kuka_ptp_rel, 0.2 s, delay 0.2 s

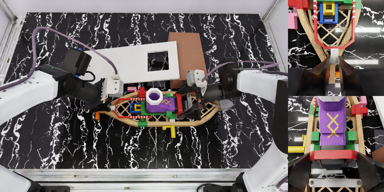R joints 2 107 56 -36 -68 -86, 297 -146 51, -2 92 -38, 100 2 -1, 82. L joints -23 98 58 -31 40 59, 283 99 59, -1 -69 -72, -100 -1 2, 13. Camera -10 -11 724, 45 -1 -89, 0 -100 1

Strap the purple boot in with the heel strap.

R: GRIP(69.4)
L: PTP_REL {A1 -0.69, A2 0.27, A3 0.21, A4 0.58, A5 -0.26, A6 -0.84}
L: GRIP(0.0)
